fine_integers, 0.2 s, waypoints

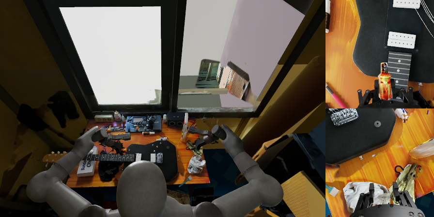R 469 -281 153, 17 47 -87, 94 -34 0, 36. L 475 221 120, 12 -41 -90, -98 -17 -5, 22. Camera -115 -46 1165, 69 -2 -73, -3 -100 0
46908,-28093,15279,-22697,-15988,-6105,3598,47450,22054,11977,21700,-18501,5337,2191

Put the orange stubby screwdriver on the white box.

46915,-28078,15275,-22672,-16003,-6101,3644,45109,28313,12259,22952,-17054,5582,0
